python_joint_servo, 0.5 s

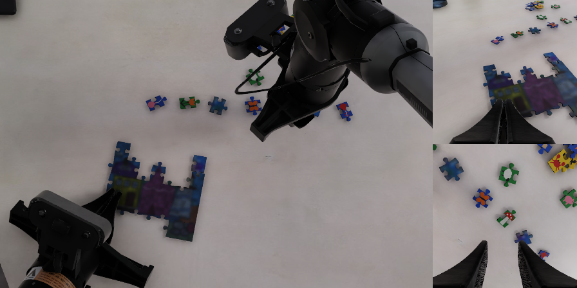R joints 24 112 -70 0 52 -20, 323 -152 45, 0 0 -100, 69 -72 0, 30. L joints -73 120 -17 -45 -70 -5, 214 64 12, 78 -38 -50, -44 -90 -1, 2. Camera 19 -10 831, 31 -6 -95, -1 -100 6
right.servo_j([0.427, 1.952, -1.217, 0.006, 0.905, -0.350])
right.gripper.move(0.030)
left.servo_j([-1.275, 2.090, -0.300, -0.782, -1.215, -0.092])
left.gripper.move(0.002)

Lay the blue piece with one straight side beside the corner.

right.servo_j([0.356, 1.976, -1.204, 0.019, 0.863, -0.196])
right.gripper.move(0.024)
left.servo_j([-1.272, 2.089, -0.296, -0.774, -1.206, -0.092])
left.gripper.move(0.001)
